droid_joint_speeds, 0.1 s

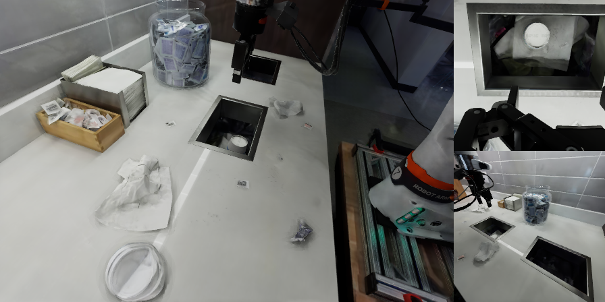R joints -8 -4 0 -130 -1 128 -11, 507 -69 159, 2 -1 -100, -5 100 -1, 88. Camera 383 506 427, 16 -71 -68, -94 -32 11

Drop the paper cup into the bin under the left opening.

[0.00, 0.01, 0.00, 0.00, 0.00, 0.02, 0.01, 0.00]
